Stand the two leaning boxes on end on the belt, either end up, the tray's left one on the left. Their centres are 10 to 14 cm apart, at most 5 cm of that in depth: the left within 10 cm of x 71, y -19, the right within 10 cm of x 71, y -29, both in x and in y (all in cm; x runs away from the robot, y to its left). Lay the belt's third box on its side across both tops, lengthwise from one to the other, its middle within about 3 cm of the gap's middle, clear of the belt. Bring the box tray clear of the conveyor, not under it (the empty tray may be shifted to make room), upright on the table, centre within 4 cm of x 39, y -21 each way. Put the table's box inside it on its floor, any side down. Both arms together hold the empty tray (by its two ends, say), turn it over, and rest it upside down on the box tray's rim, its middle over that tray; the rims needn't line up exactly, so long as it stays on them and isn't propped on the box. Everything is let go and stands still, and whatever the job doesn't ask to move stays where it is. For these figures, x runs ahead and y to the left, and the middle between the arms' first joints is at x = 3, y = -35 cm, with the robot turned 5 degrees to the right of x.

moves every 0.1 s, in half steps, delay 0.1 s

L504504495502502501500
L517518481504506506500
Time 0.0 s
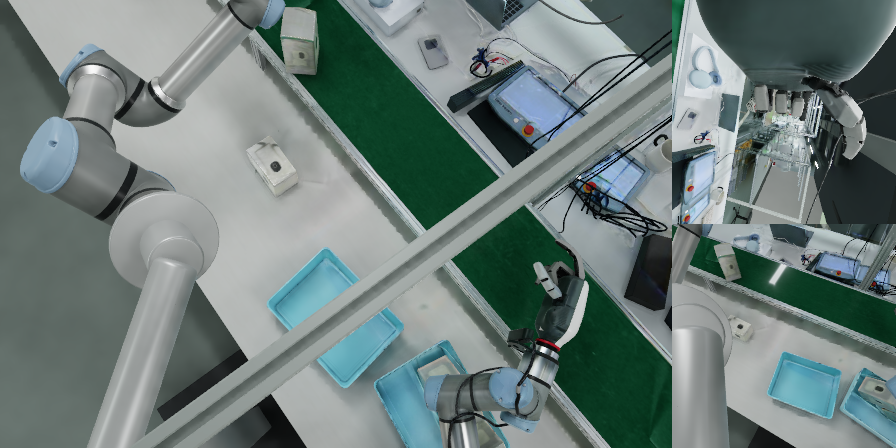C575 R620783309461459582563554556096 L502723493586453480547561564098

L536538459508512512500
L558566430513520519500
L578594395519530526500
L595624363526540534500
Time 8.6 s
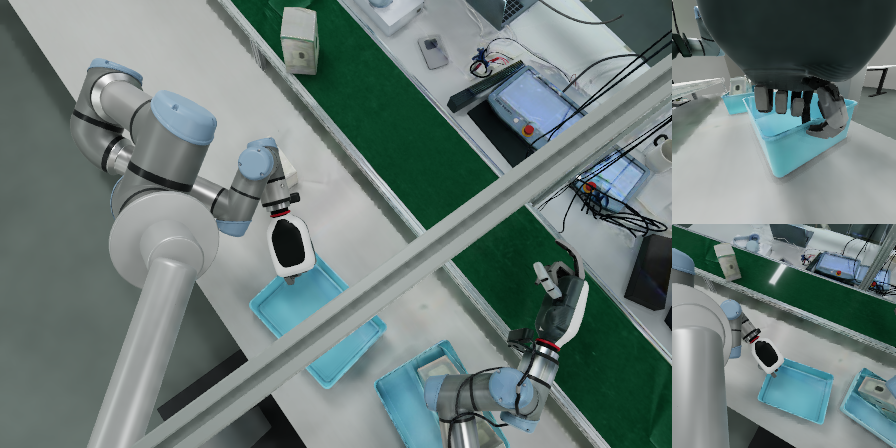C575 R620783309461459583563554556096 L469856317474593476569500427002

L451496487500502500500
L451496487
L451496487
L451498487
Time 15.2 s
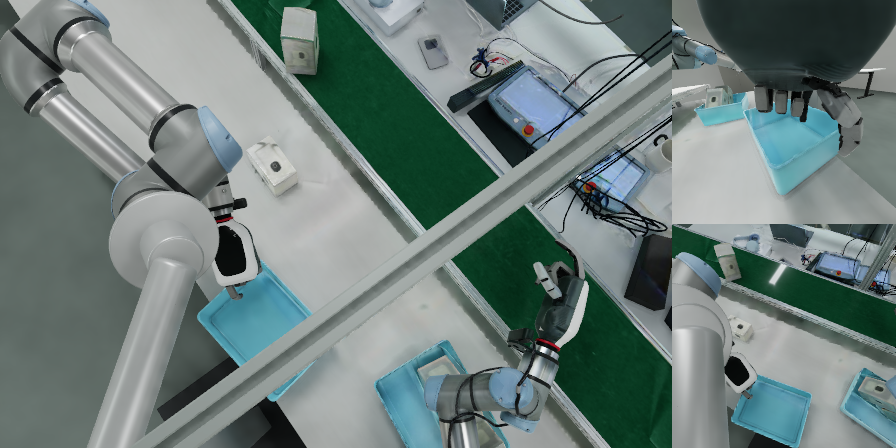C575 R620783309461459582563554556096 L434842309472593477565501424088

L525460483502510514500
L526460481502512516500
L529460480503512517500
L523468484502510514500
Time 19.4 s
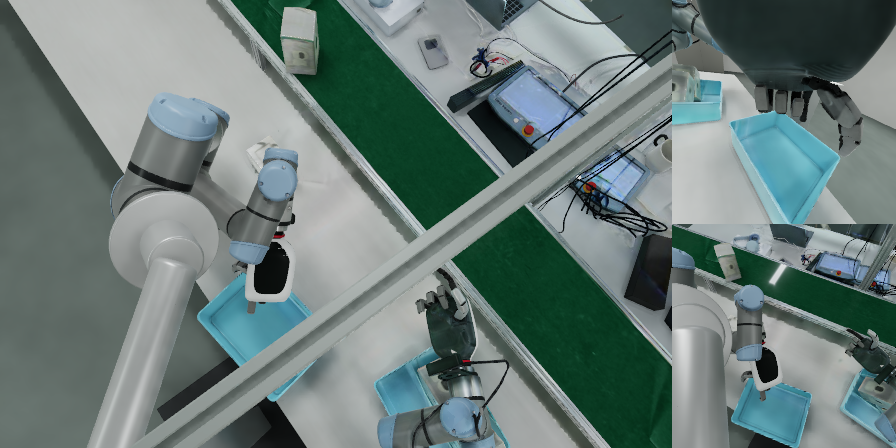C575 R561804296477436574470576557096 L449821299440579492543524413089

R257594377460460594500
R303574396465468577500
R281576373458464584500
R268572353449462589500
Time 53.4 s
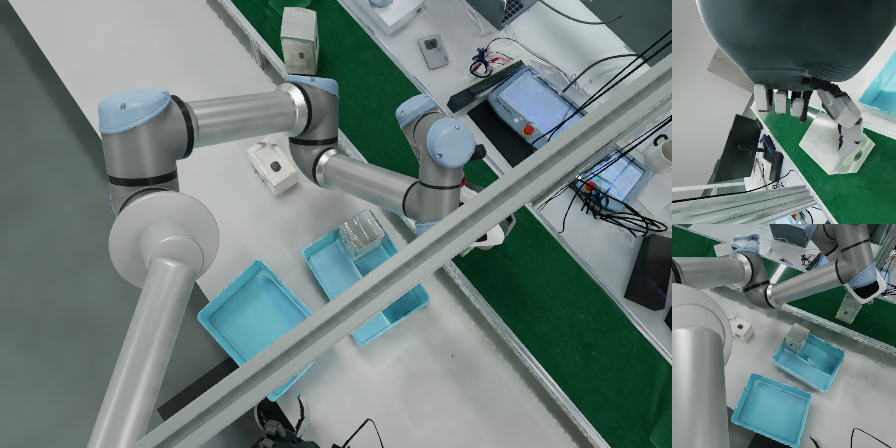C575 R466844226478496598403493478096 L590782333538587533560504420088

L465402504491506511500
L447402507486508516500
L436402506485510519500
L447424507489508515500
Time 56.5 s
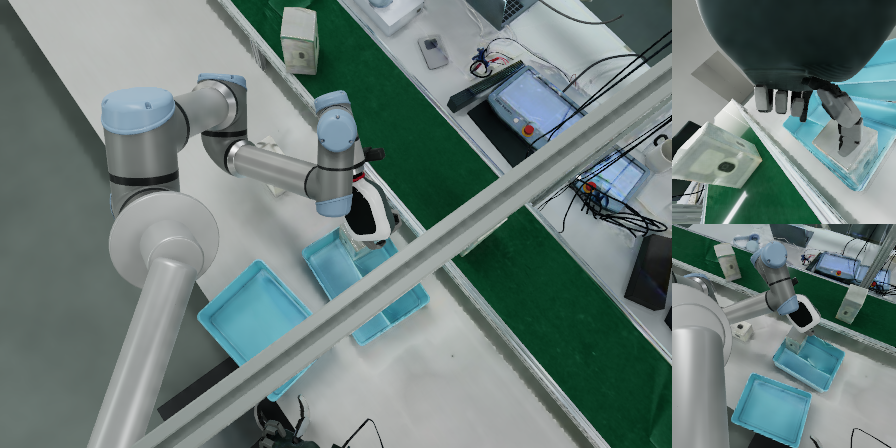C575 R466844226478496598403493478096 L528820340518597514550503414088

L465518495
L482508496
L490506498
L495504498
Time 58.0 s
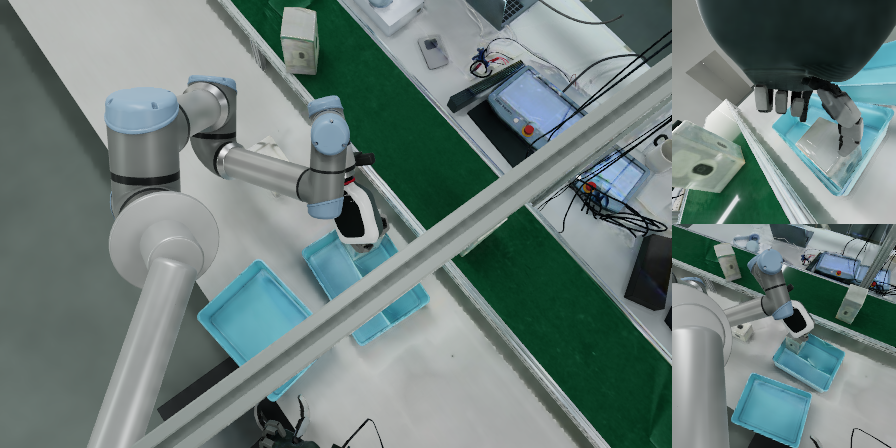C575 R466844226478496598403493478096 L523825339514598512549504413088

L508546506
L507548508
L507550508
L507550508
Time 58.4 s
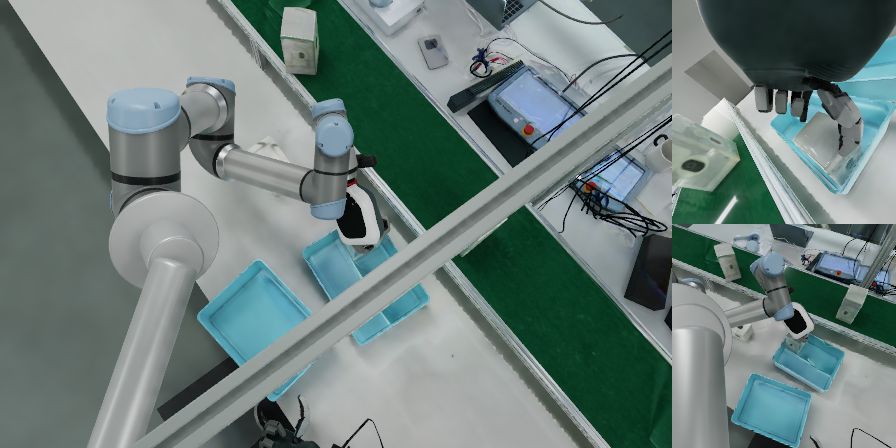C575 R466844226478496598403493478096 L523830340514598512549504413088

L507548508
L506536505
L505526504
L503516503
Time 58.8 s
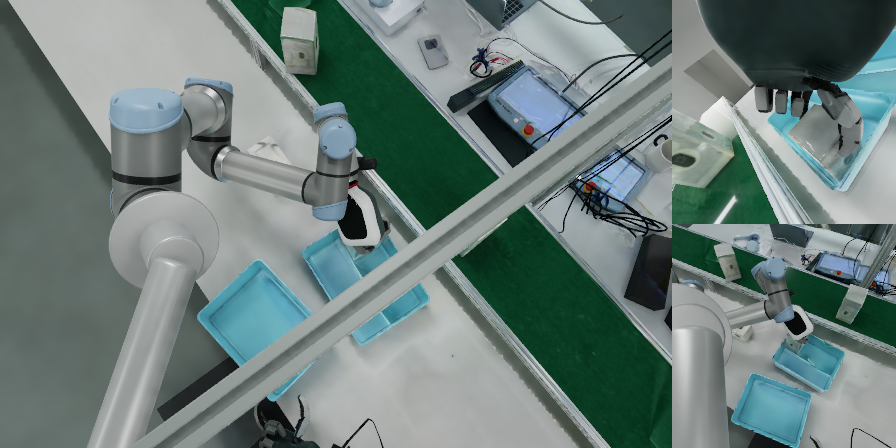C575 R466844226478496598403493478096 L524836340514598512549504413088

L501508503
L501504503
hold
hold
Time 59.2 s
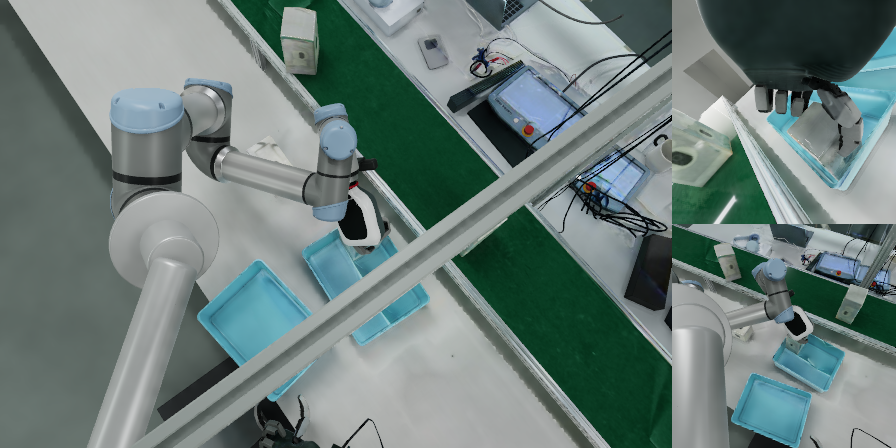C575 R466844226478496598403493478096 L524837341514598512549504413088

hold
L500500500500500500463
L500500500500500500463
L500500500500500500479
L500500500500500500484
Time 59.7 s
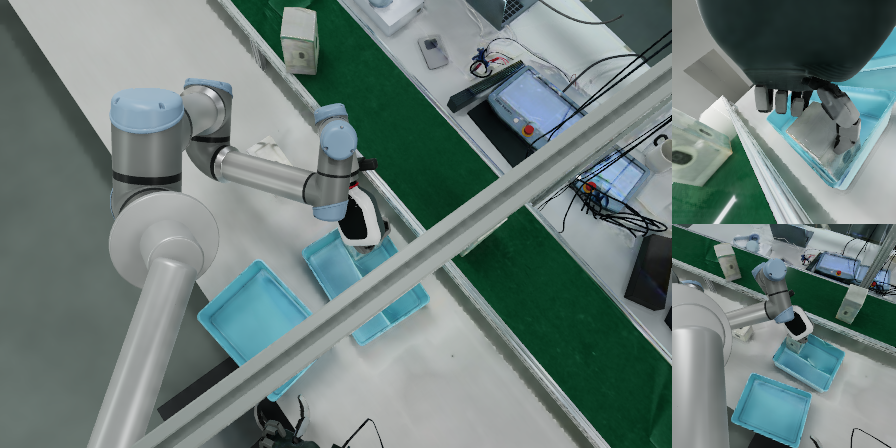C575 R466844226478496598403493478096 L524837341514598512549504413077

L500500500500500500484
L500500500500500500484
L500488500
L500476500
L500440500
L500404500
L500376500
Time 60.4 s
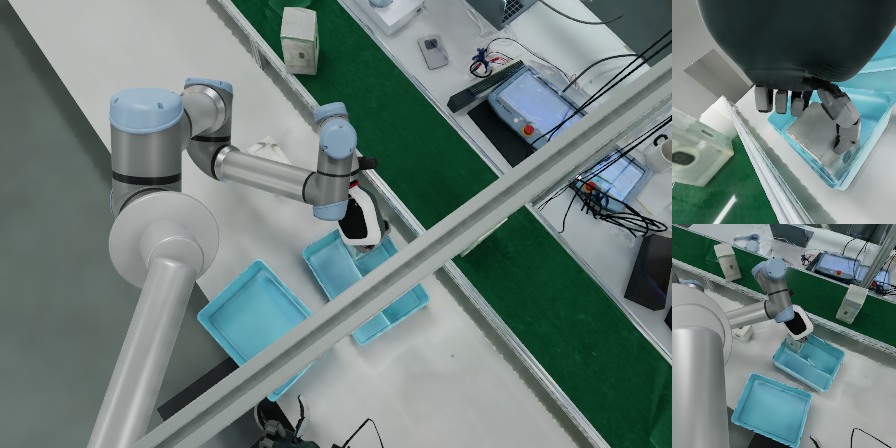C575 R466844226478496598403493478096 L524835341513598512549504413077

L500360500
L500352500
L499348502
L494350489502488490490
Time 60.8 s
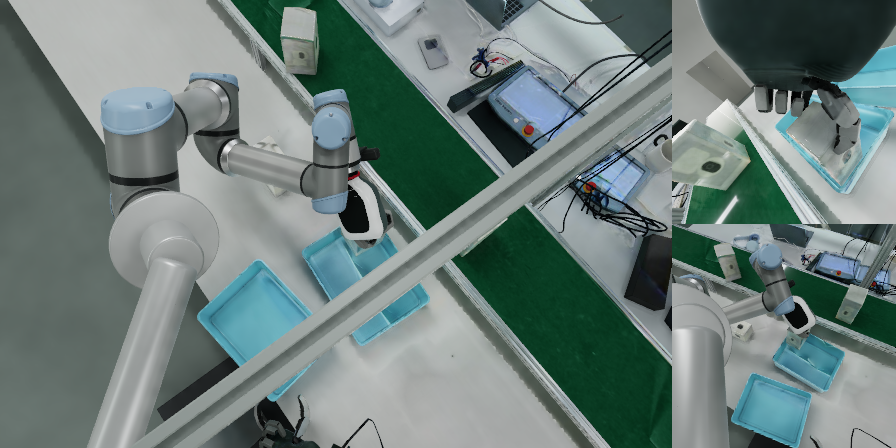C575 R466844226478496598403493478096 L525819341513598512549504413077

L489352475503474479490
L485356465504462471490
L482358457506452463490
L480360456505448460490
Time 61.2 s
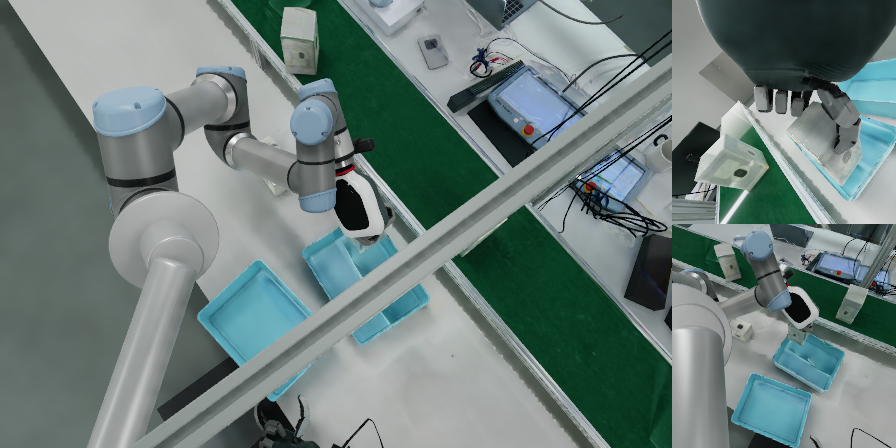C575 R466844226478496598403493478096 L524801338519597514556501417077

L477362454505446460490
L482396468505458469490
L484430482503472479490
L488462492503484488490
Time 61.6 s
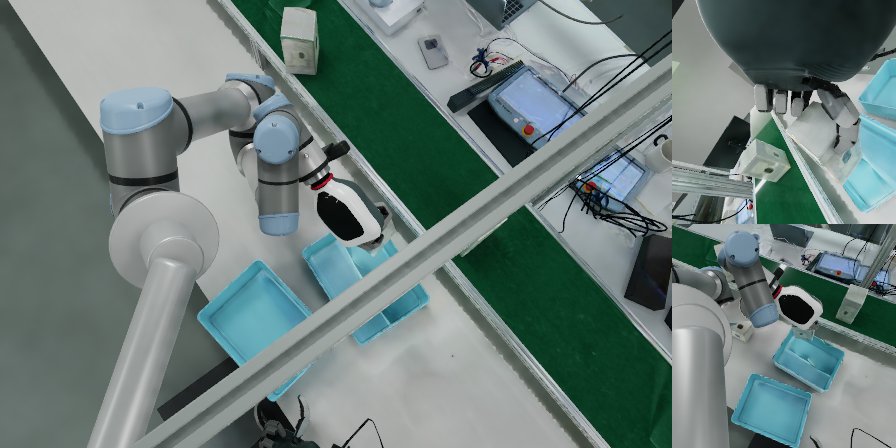C575 R466844226478496598403493478096 L522785332530593520572492431077

L493482497501492494490
L496492498
L498496499
hold
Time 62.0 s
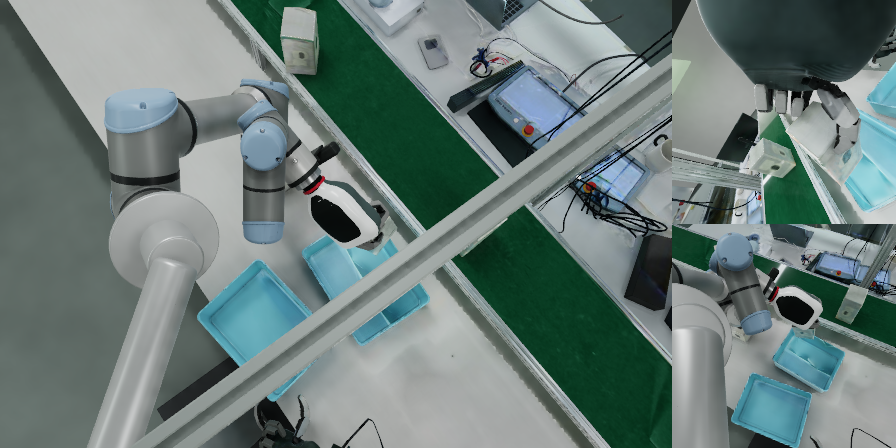C575 R466844226478496598403493478096 L521782332532592523575490435077

hold
hold
hold
hold
hold
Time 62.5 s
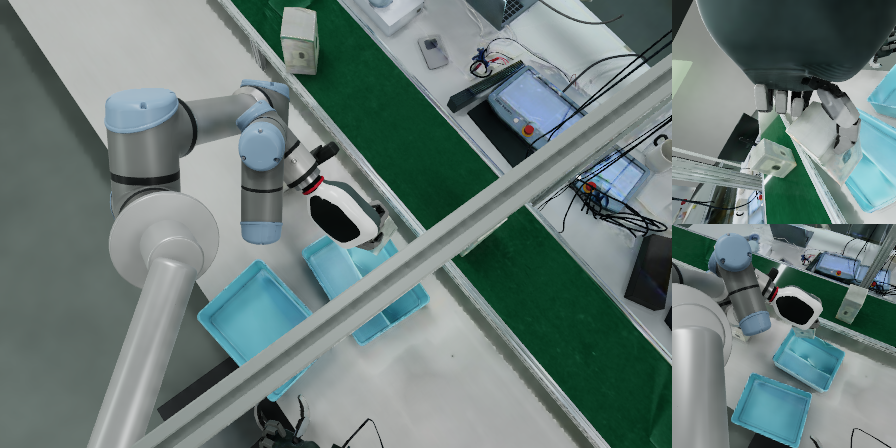C575 R466844226478496598403493478096 L521782331533592523575489435077

hold
hold
hold
hold
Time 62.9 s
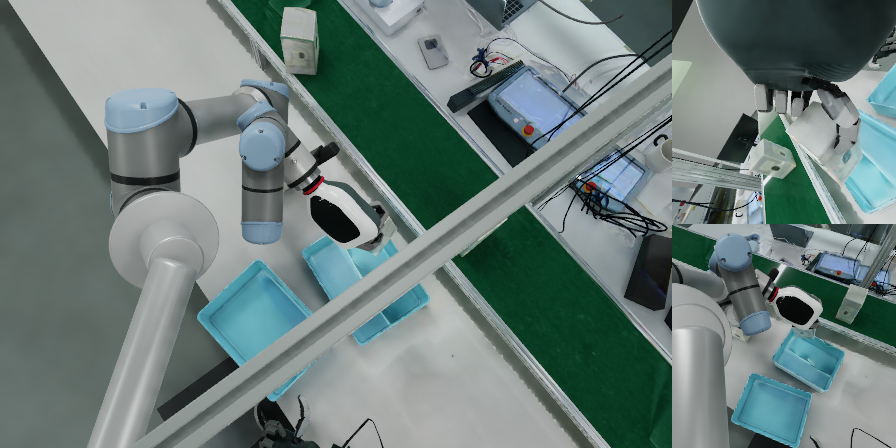C575 R466844226478496598403493478096 L521782331532592522575490435077

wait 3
L508500501499496502490
L532502512496484505490
L565504525491468509490
L604508542487446514490
L636512559483426519490
L660512574481408522490
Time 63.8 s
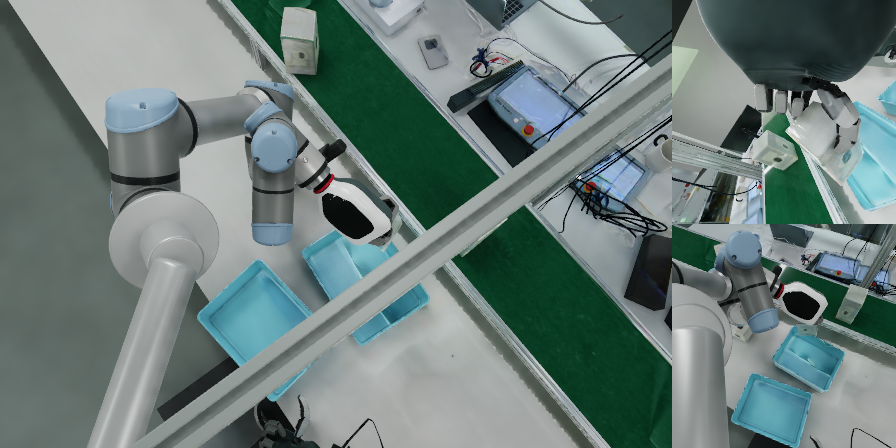C575 R466844226478496598403493478096 L528783335526594523583491445077

L670512586479394523490
L670508594479384521490
L662500597484378517490
L645490596488378512490
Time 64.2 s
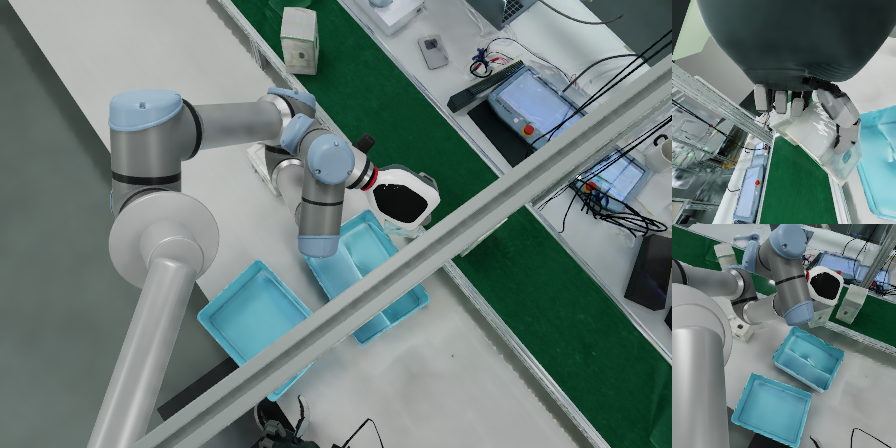C575 R466844226478496598403493478096 L547784345507597522599496484077

L626480590494384508490
L603470582498394504490
L581464568502408501490
L561464554505424498490
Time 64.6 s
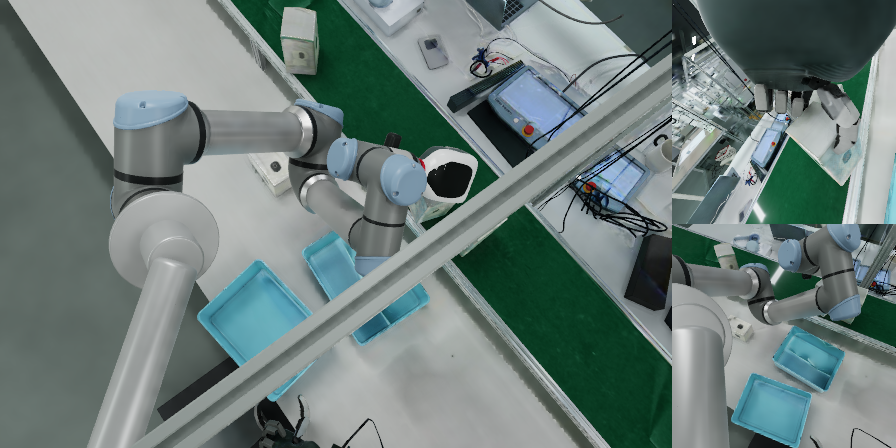C575 R466844226478496598403493478096 L564783357492598519594501533077

L543468537505444498490
L525478522503464497490
L515486511503480499490
L507492503501490498490
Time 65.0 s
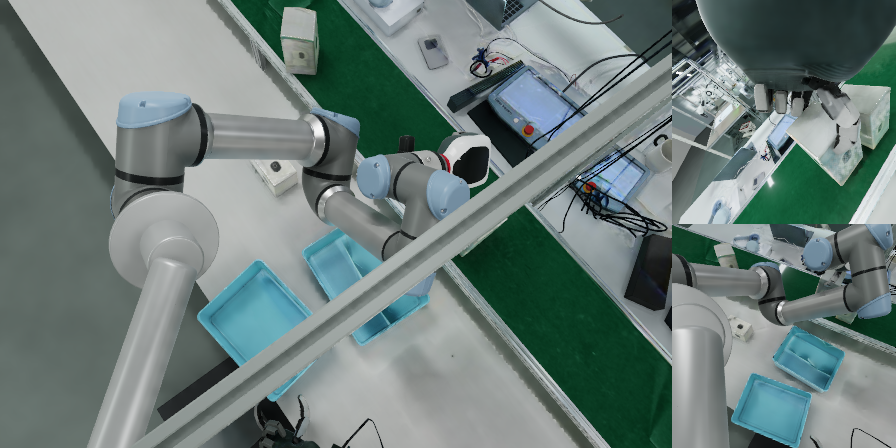C575 R466844226478496598403493478096 L569779362488598518583500556077

L505496498
L504498495
L502500495
L502500495
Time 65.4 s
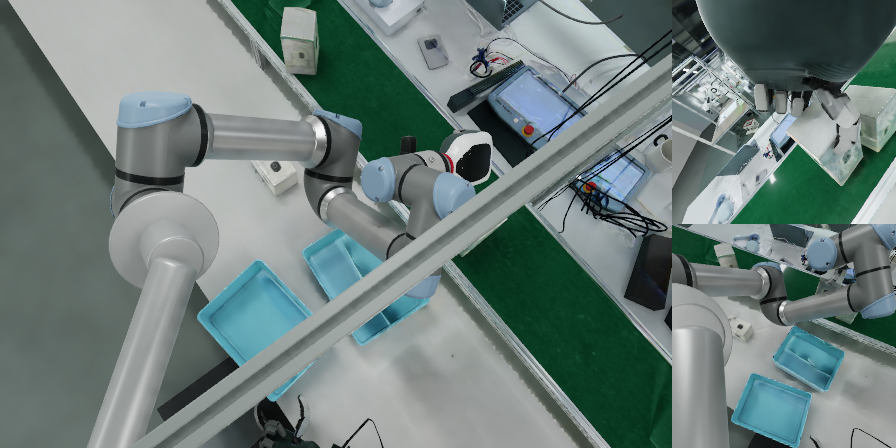C575 R466844226478496598403493478096 L570778363488598518581499559077

hold
hold
hold
hold
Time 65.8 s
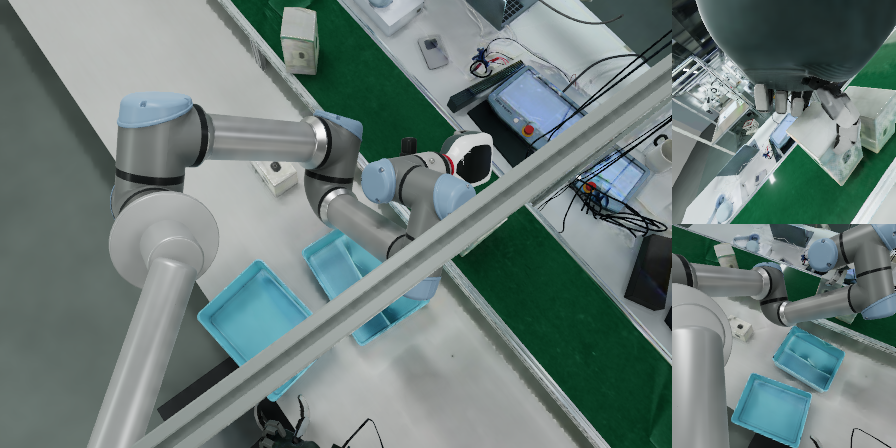C575 R466844226478496598403493478096 L570778362488598518581499559077

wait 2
L499512502
L499524502
L499536502
L499544502
L499548502
L499544502
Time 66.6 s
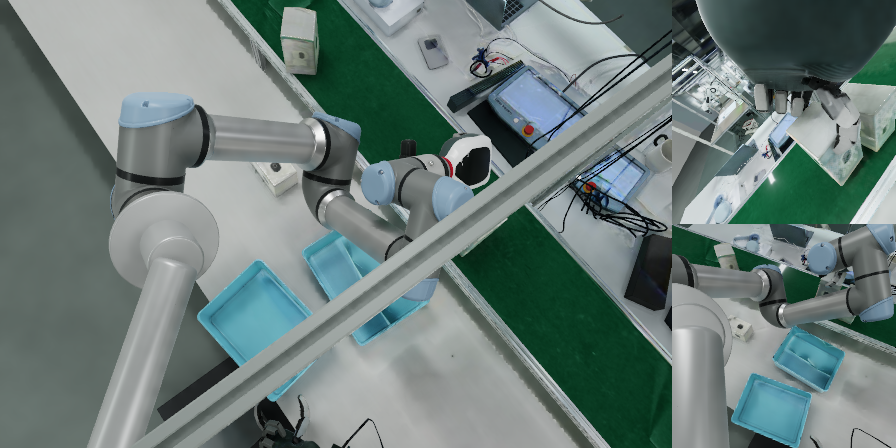C575 R466844226478496598403493478096 L570781362488598518581499559077

L499544502
L499546502502500501490
L499548502
L499550502
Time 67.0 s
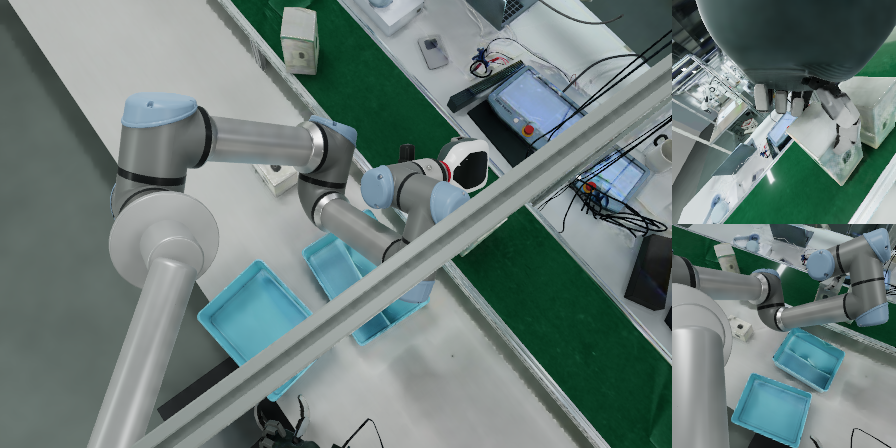C575 R466844226478496598403493478096 L570787362488598518581499559077

L499550502
L499542502
L499532502
L499520502
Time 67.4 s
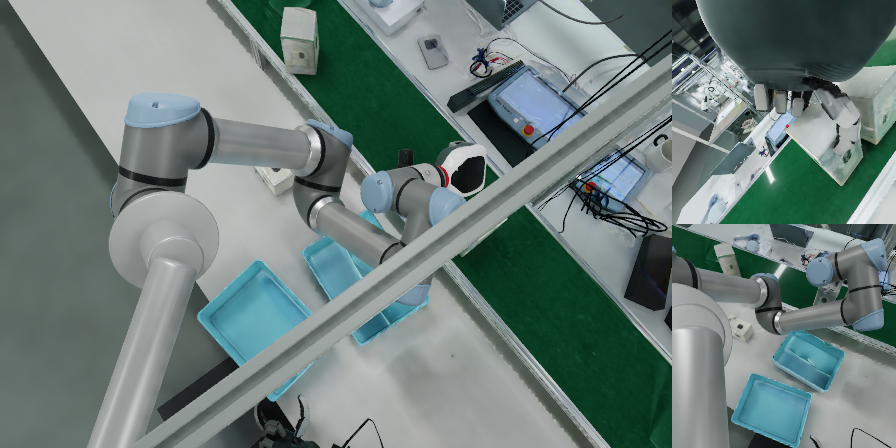C575 R466844226478496598403493478096 L570792362488598519581499559077

L499512502
L500506500
L500506500500498500525
L500506500500500500525
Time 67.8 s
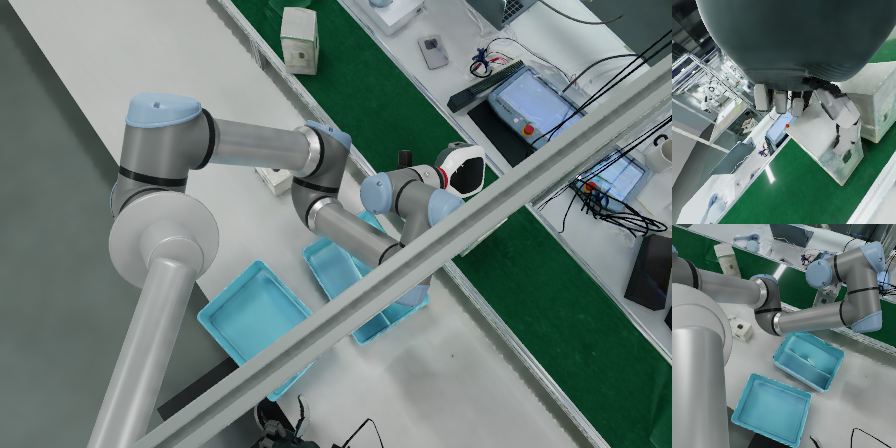C575 R466844226478496598403493478096 L570793362488597519581499559077

L500506500500500500520
L499504502502498501506
L499504502500500500505
hold
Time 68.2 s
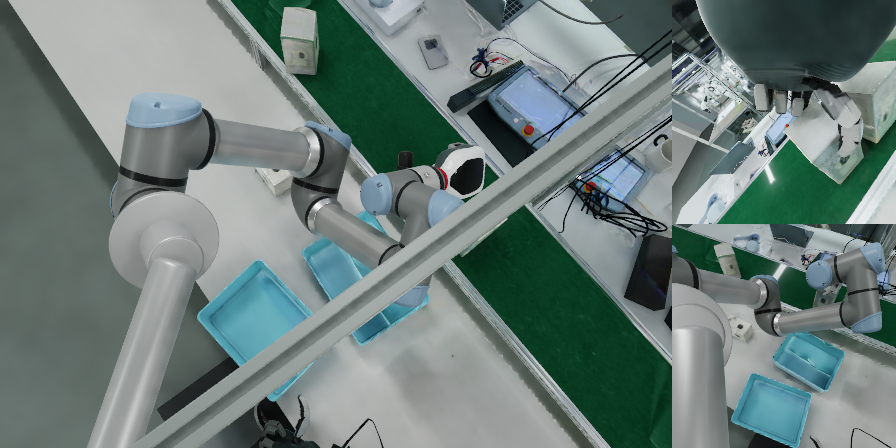C575 R466844226478496598403493478096 L571794362488597519581499559088

hold
L499498502
L502492501
L502490501
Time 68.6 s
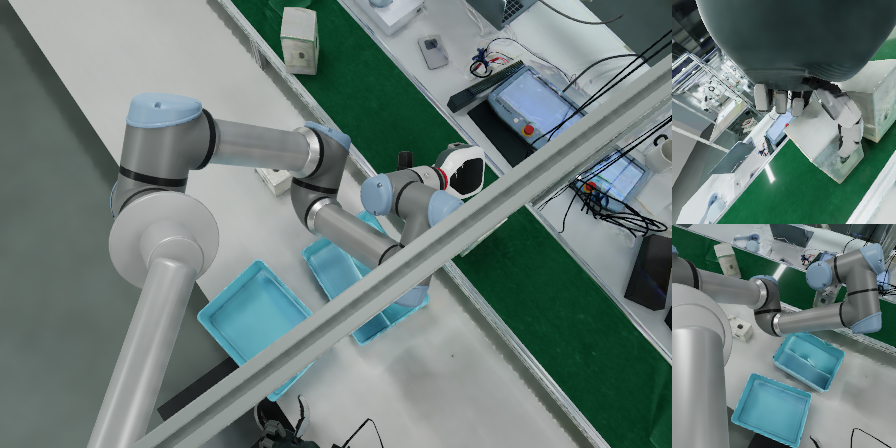C575 R466844226478496598403493478096 L570795362488597519581499559088

L502486501
L502484501
L502482501
L502482501
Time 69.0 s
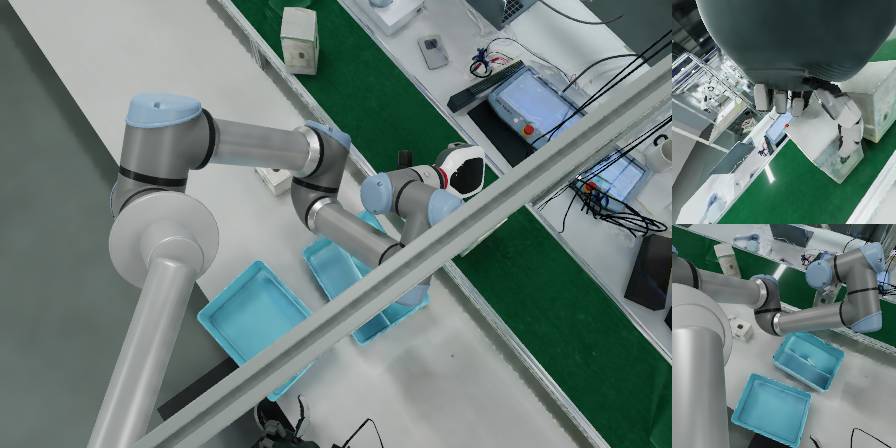C575 R466844226478496598403493478096 L570794362488598519581499559088

L502482501
L502482501
L502482501
L502482501
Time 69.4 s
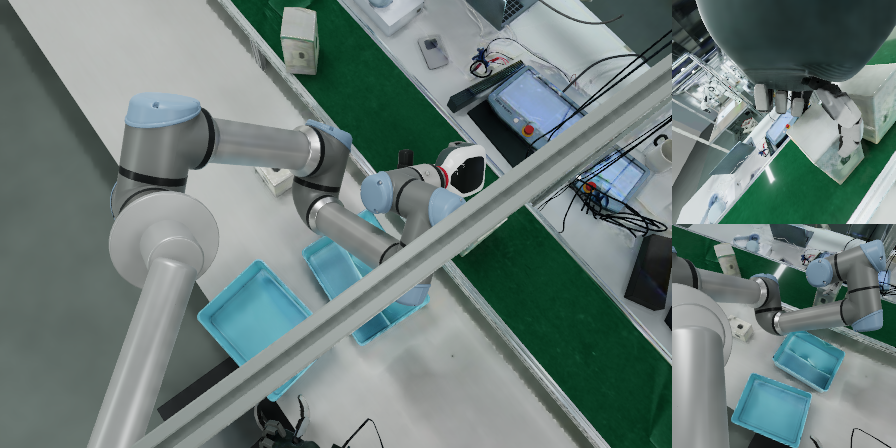C575 R466844226478496598403493478096 L570792362488598519581499559088

L502482501
L502482501
L502482501
L502482501
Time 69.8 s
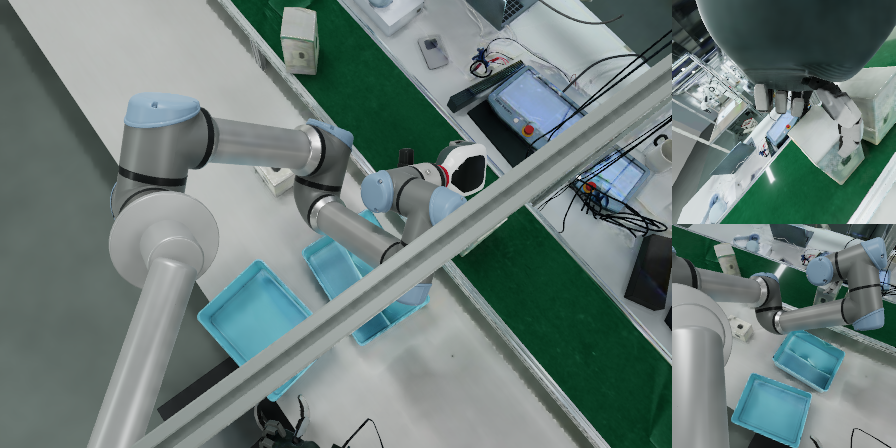C575 R466844226478496598403493478096 L570791362488598519581499559089

L500482500
L500482500
L500482500
L502482501
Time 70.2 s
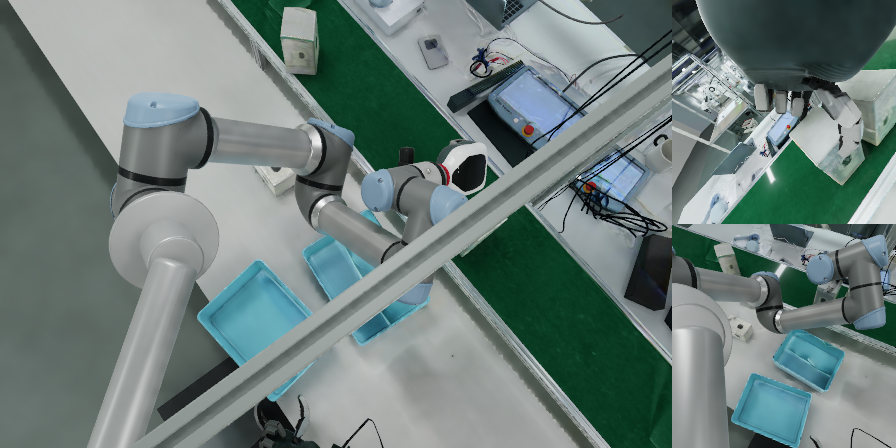C575 R466844226478496598403493478096 L570789362488598519581499559089

L503482499
L503482499
L503482499
L502480501
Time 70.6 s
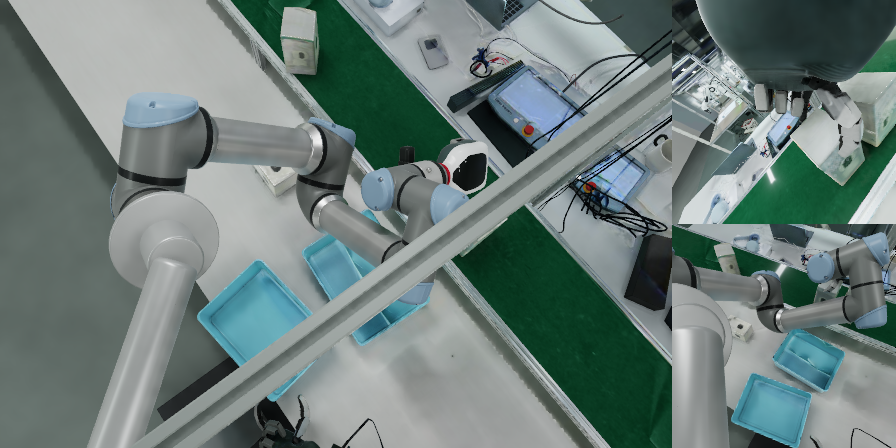C575 R466844226478496598403493478096 L570788362488598519581499559089

L502476501
L500466500
L500454500
L500436500
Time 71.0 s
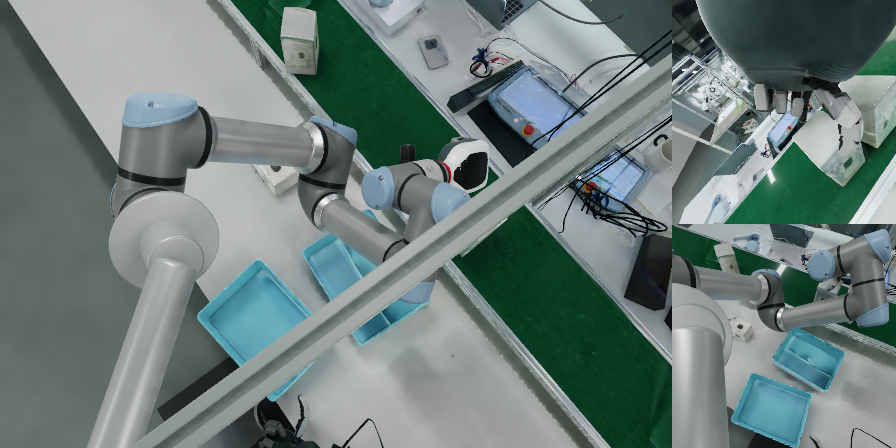C575 R466844226478496598403493478096 L571786362488598519581499559089

L502420501
L502432501
L502450501
L500468500
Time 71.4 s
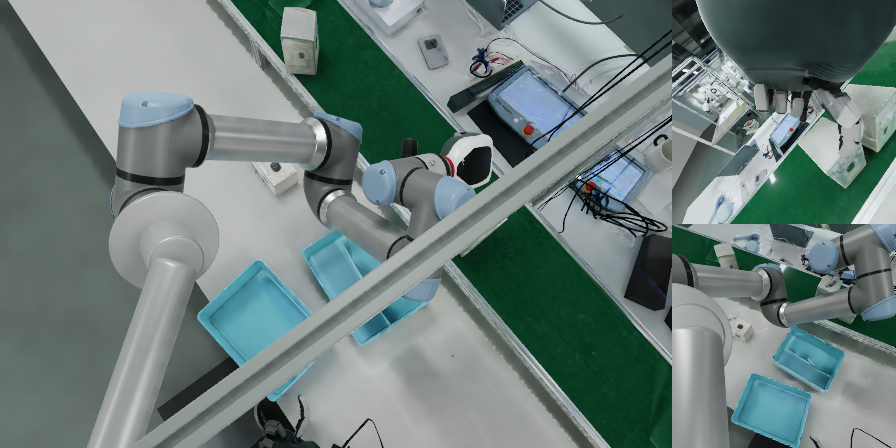C575 R466844226478496598403493478096 L571779362488598519581499559089

L500482500
L500488500
L500492500
L502494501
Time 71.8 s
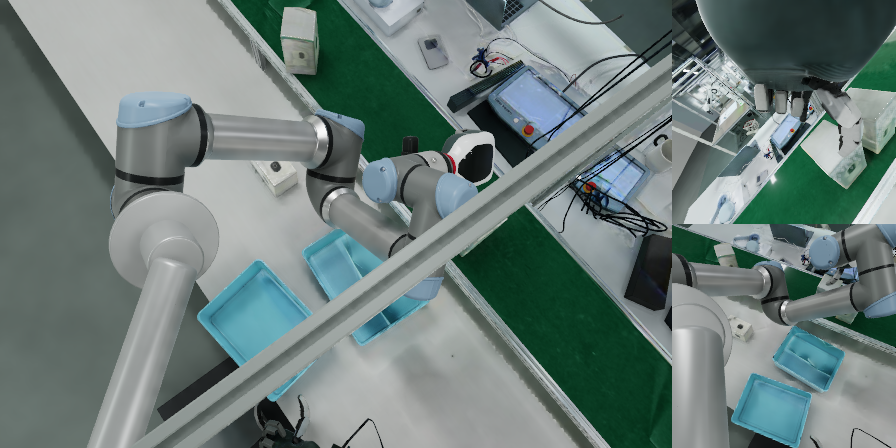C575 R466844226478496598403493478096 L570776362488598519581499559089

L502496501
hold
hold
hold
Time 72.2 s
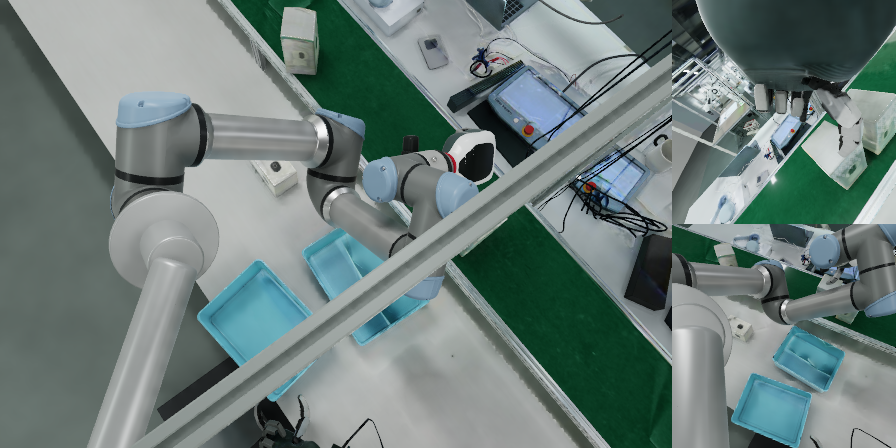C575 R466844226478496598403493478096 L571775362488598519581499559089

hold
L499504506
L497510527502502501500
L493518558503506503500
L485530601504512506500
L475536642507516508500
L461538684509522509500
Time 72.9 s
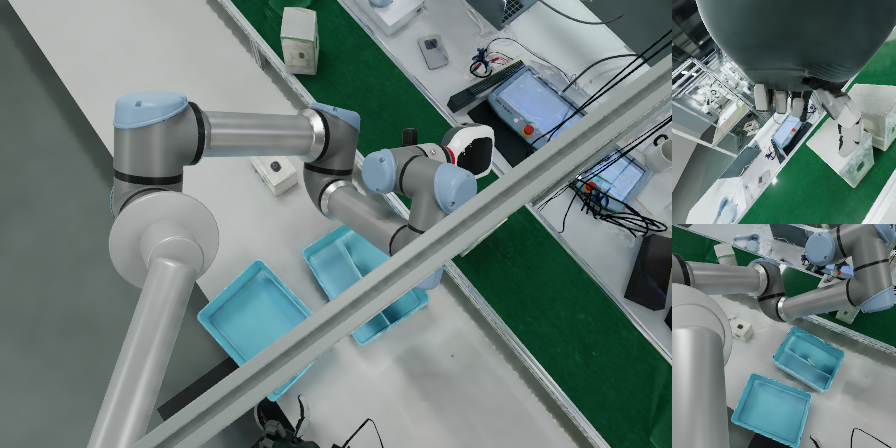C575 R466844226478496598403493478096 L570777368487597520582499557089

L441536719511528509500
L416530749513532510500
L425522699510526507500
L402514712512530508500
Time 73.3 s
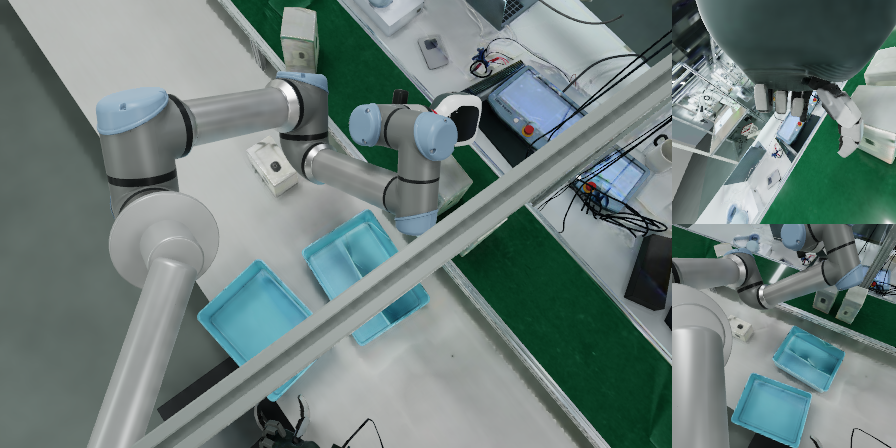C575 R466844226478496598403493478096 L565781393486596525588500548089

L372504721515534507500
L392502675511528505500
L359494691515532505500
L328488692517536506500
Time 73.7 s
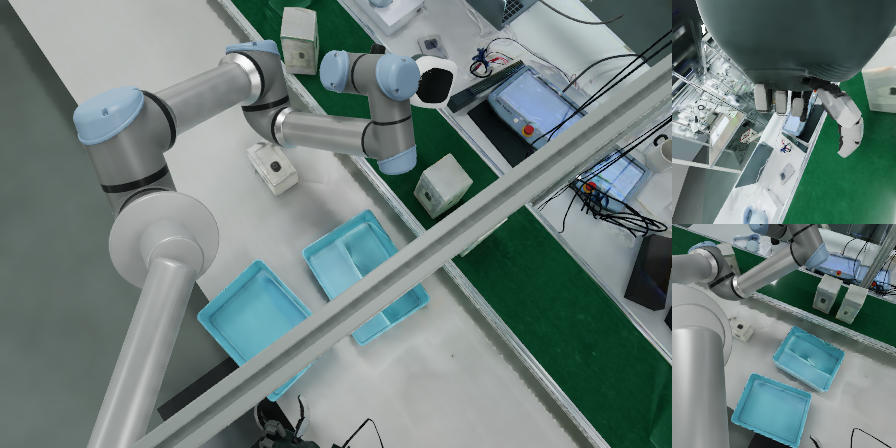C575 R466844226478496598403493478096 L552782417487594532593500536089

L355488652514528504500
L324484656518532504500
L299482648521536503500
L334486614516528503500
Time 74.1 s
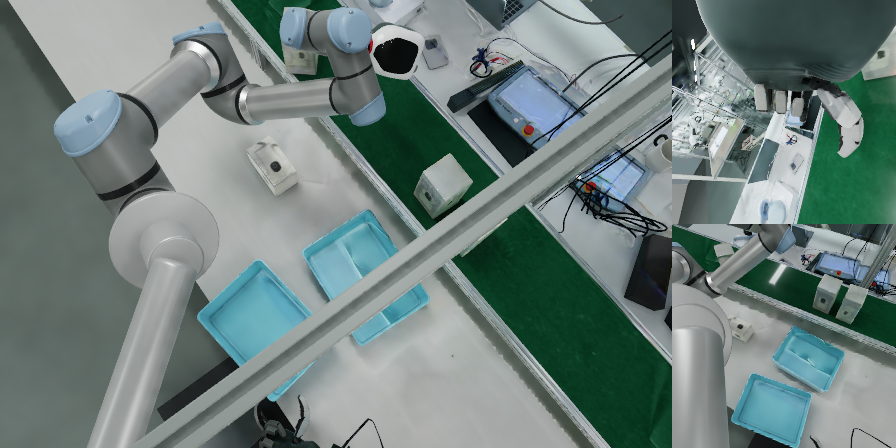C575 R466844226478496598403493478096 L534781438490591539597500524089

L311486608519532502500
L298488593519532502500
L285488583521534503500
L283492567521534503500
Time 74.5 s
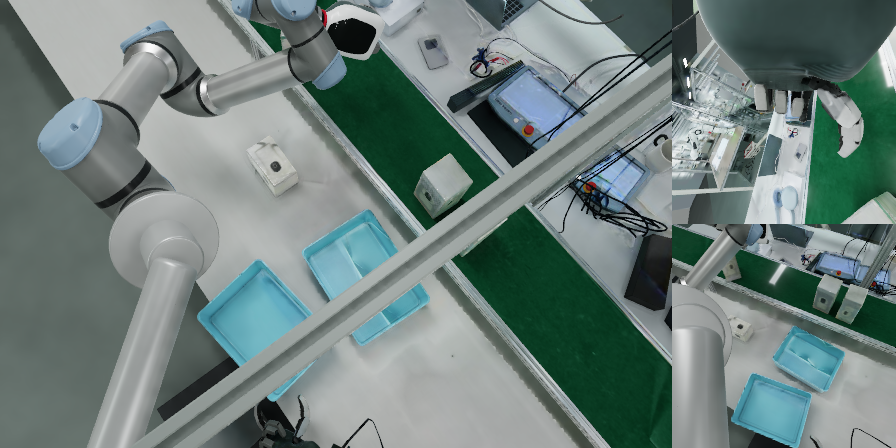C575 R466844226478496598403493478096 L512779452495588547599500511089

L299496547519532502500
L330498531517526501500
L374500518513520501500
L417502509508512501500
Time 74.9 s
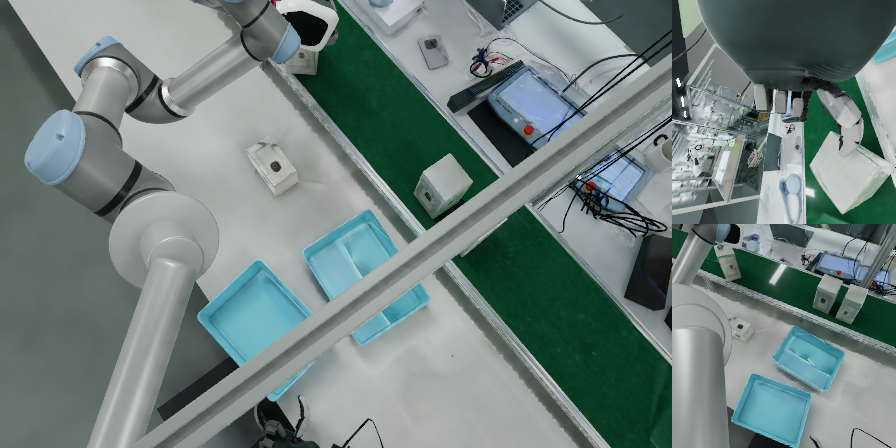C575 R466844226478496598403493478096 L488778459501584555600500497089

L453502503504508500500
L476502500
L487502499
L494502499
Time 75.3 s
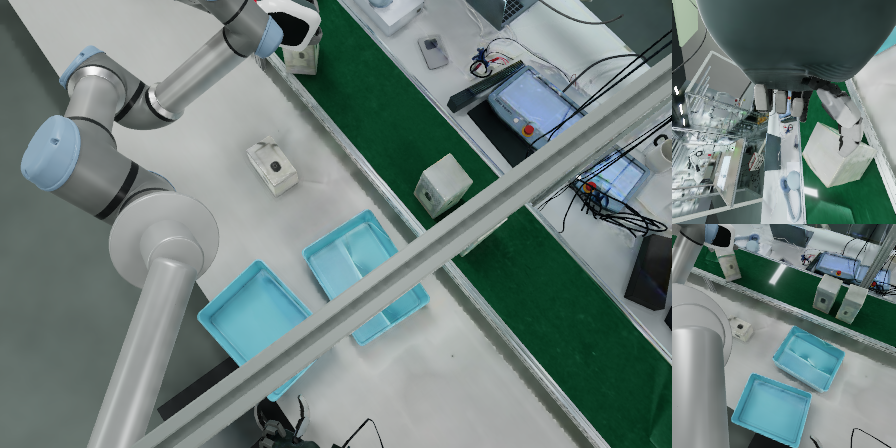C575 R466844226478496598403493478096 L480778460503582557600501493089

L496502498
hold
hold
hold
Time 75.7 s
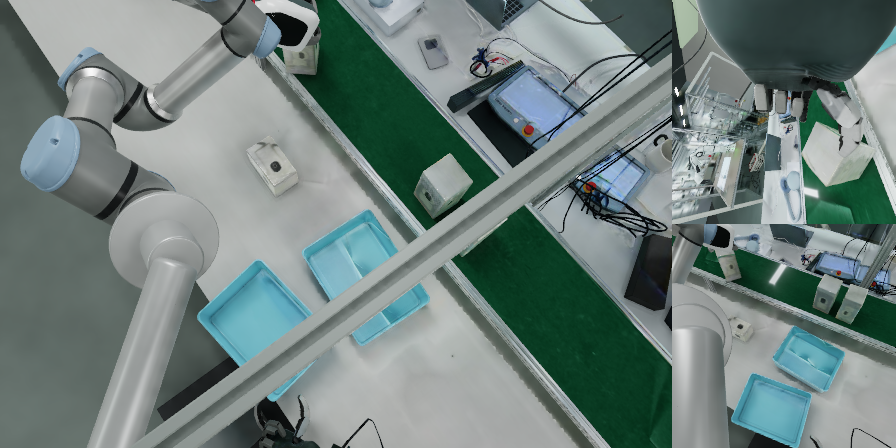C575 R466844226478496598403493478096 L480778460504582557600500493089

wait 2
L497510501500504500500
L497520503500508500500
L496528509500508500500
L497536516500506500500
L499540522
L502542525
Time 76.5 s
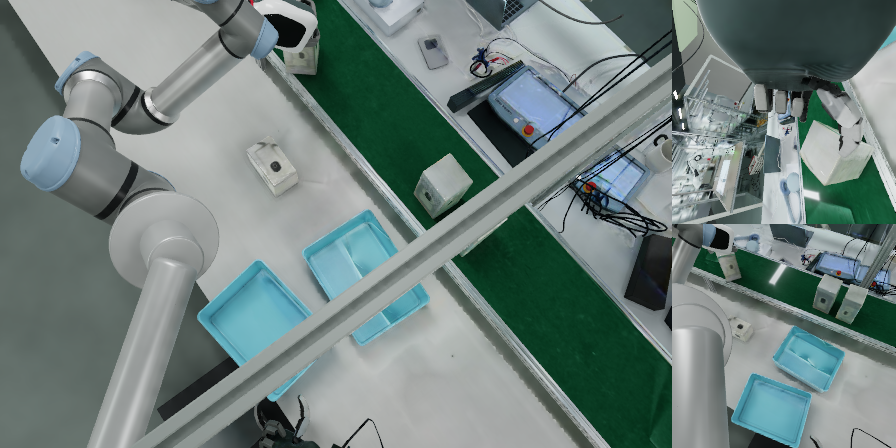C575 R466844226478496598403493478096 L479781461506582557599500490089

L503538523
L505538524
L504538526
L504540526
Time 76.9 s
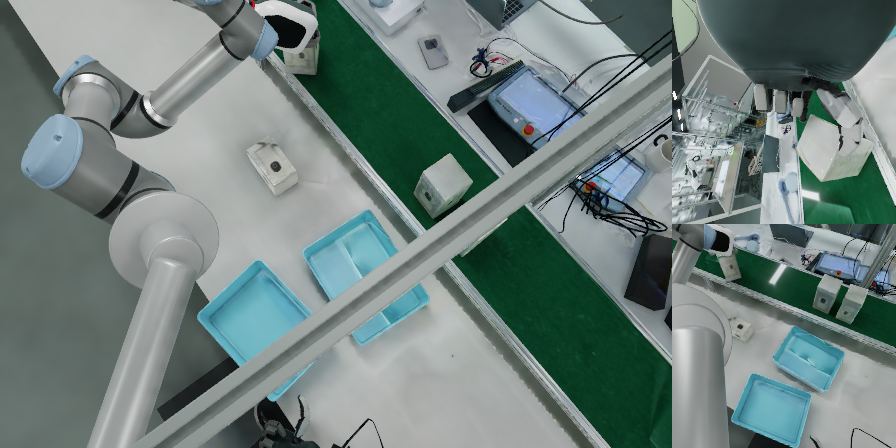C575 R466844226478496598403493478096 L479785463506582557599500489089

L503542528
L502536525
L503528519
L501518512
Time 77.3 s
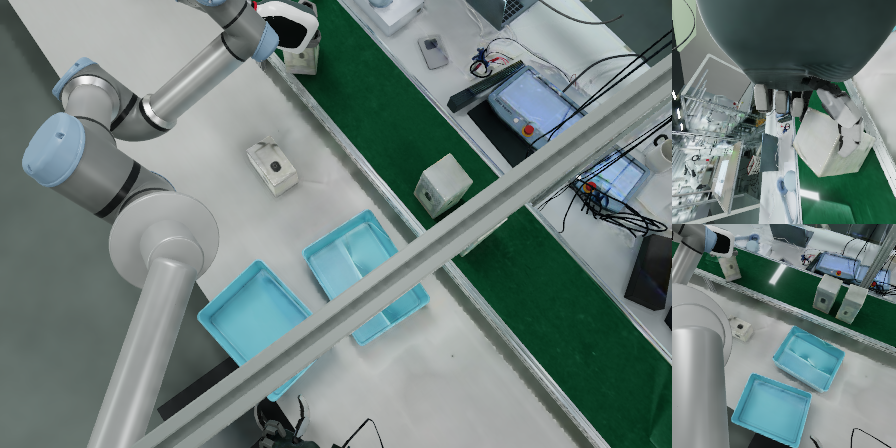C575 R466844226478496598403493478096 L480789466506582557599500489089

L501510507
L501506503
L501504503
hold
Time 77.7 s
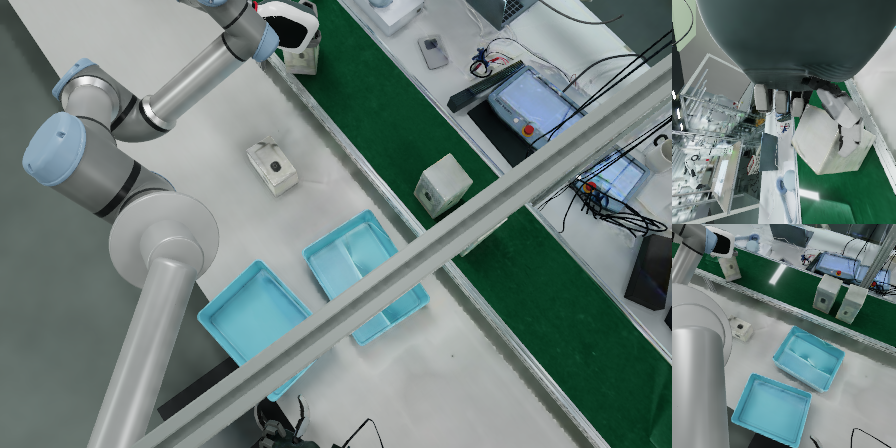C575 R466844226478496598403493478096 L480791467506582557599500489089

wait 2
L500502500500500500462
L500500500500500500462
L500500500500500500480
L500498500500500500484
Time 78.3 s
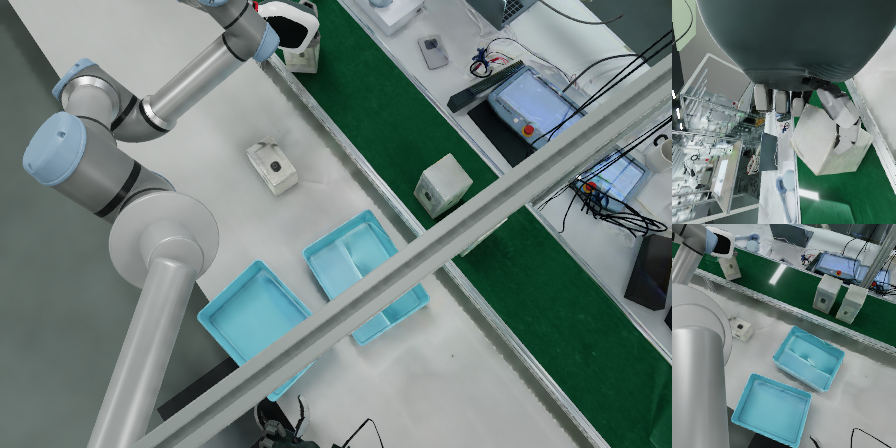C575 R466844226478496598403493478096 L480791468506582557599500490078

L500498500500500500484
L500498500500500500484
L500486500
L500474500
L500446500
L500422500
L492394474488498488490
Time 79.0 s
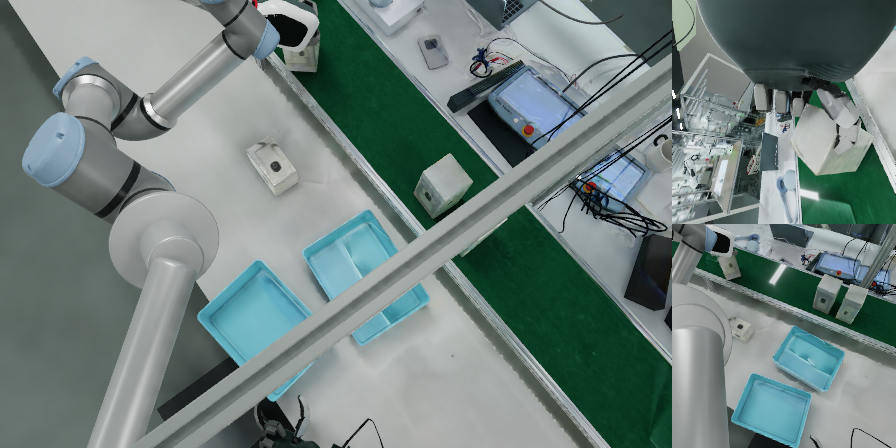C575 R466844226478496598403493478096 L480789468506582556599500490078

L484372449478496477490
L477358424467496465490
L469350407460494458490
L474384422469496466490
